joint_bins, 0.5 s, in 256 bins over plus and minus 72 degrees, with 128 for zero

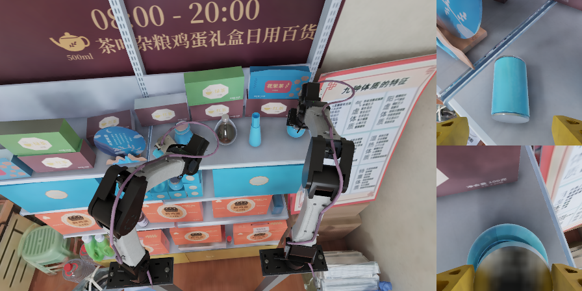R joints -13 111 89 -36 2 4, 479 -366 78, 51 -16 -85, -30 -96 0, 51. L joints -33 102 63 -32 -53 -65, 372 162 59, 60 56 -57, 67 -74 -2, 55. Camera -153 -19 867, 57 -2 -82, -7 -100 -3

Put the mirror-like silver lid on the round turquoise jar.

128 128 128 128 128 128 25 128 128 128 128 128 128 147
